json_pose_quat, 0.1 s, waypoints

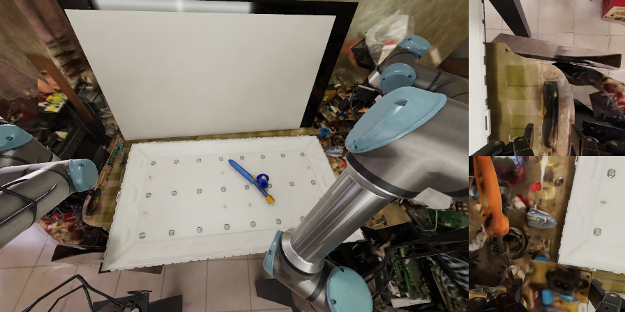R 600 -609 217, 13 7 -99, -14 99 5, 78. L 415 457 80, 0 0 -100, 8 100 0, 48. Camera 69 2 751, 55 -14 -82, -15 -99 7
{"right": {"position": [0.600, -0.609, 0.217], "rotation": [0.067, -0.069, 0.995, 0.031], "gripper": 0.078}, "left": {"position": [0.415, 0.457, 0.080], "rotation": [0.002, -0.039, -0.999, 0.002], "gripper": 0.048}}

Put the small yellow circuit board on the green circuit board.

{"right": {"position": [0.566, -0.719, 0.225], "rotation": [0.066, -0.071, 0.995, 0.033], "gripper": 0.066}, "left": {"rotation": [0.001, -0.039, -0.999, 0.002]}}
